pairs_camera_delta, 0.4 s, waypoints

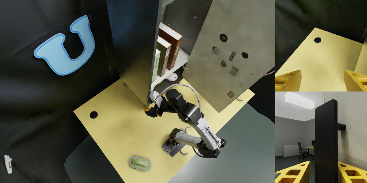R 562 -71 869, -6 58 -82, -100 -7 3, 29. L 51 71 941, -82 -3 56, 35 -81 46, 53. Camera 1264, 0 -45 -89

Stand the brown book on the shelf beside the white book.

R: position x=+0 y=+1 z=+0 rotation rx=-0.1 ry=-0.2 rz=+0.1 grip=+1 | L: position x=-70 y=+76 z=+34 rotation rx=-1.8 ry=+7.0 rz=-14.7 grip=+2
